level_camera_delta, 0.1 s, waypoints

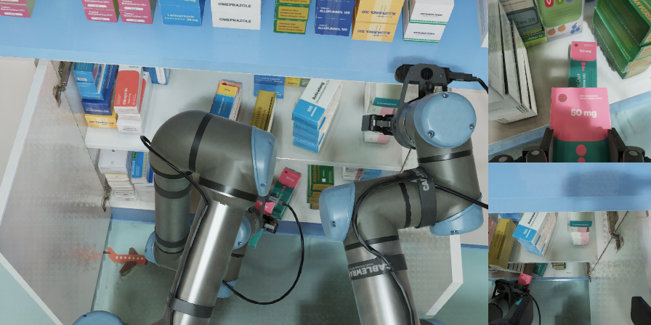R 278 1048 631, 4 87 50, 100 0 -10, 87. L 38 1669 740, 23 82 52, 92 0 -40, 50. Camera 1839, 0 88 47, 100 0 0

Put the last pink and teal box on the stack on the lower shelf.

L543550575500503500460
